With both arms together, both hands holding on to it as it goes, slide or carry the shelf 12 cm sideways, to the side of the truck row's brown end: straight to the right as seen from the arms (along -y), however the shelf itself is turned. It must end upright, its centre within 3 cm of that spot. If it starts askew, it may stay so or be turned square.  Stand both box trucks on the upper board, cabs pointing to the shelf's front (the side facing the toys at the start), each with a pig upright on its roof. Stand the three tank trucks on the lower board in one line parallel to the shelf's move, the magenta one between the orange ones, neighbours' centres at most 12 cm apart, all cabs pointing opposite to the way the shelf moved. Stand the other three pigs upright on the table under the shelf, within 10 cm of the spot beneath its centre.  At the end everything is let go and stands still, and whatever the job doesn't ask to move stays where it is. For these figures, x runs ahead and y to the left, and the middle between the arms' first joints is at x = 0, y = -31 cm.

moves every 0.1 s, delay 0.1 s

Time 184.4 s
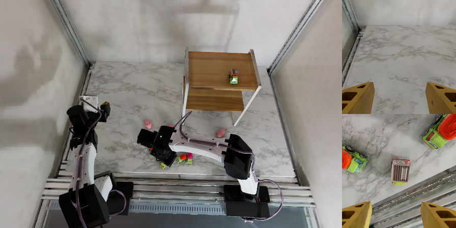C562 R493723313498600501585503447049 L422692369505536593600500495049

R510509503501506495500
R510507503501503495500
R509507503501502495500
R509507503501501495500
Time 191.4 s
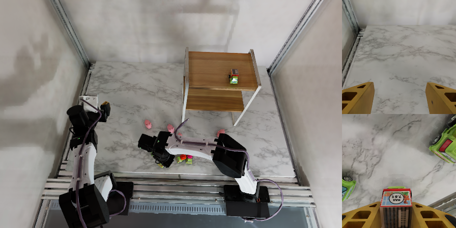C562 R493736314501600503580501441025 L422692369505536593600500495049

R507440504501485501490
R509464509501474500490
R517498511500467495490
R520518511499464493490
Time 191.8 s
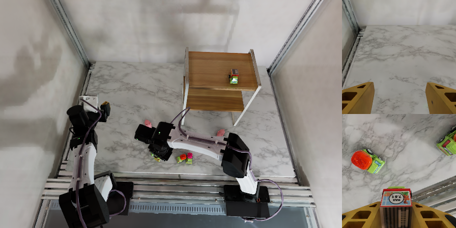C562 R490720318495600505588507453025 L422692369505536593600500495049

R516525510499466494490
R510529509500468496490
R502530508500479500490
R499534506500489501490
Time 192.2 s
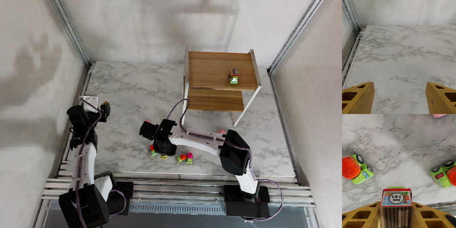C562 R495727322499600504598501481025 L422692369505536593600500495049

R500533502500496500490
R499529500
R500521499
R501516499499499500490
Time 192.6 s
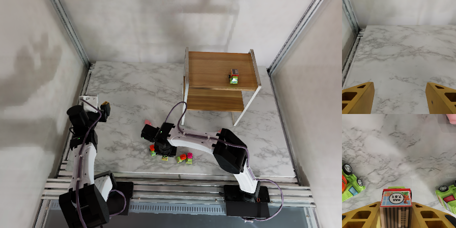C562 R495736323500600503599500487025 L422692369505536593600500495049

R502510498
R502507498
R503505498
R503505498
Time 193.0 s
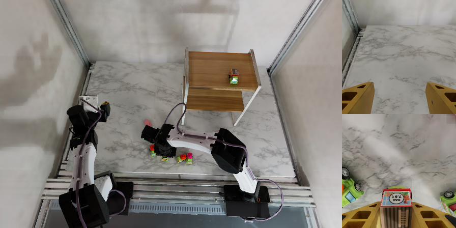C562 R495738323500600503599501488025 L422692369505536593600500495049

R503505498
R503504497
R504505497
R504504497
R504505497
R504504497
R504504497
R504504497
R504504497
R504505497
R503504498
R501502498
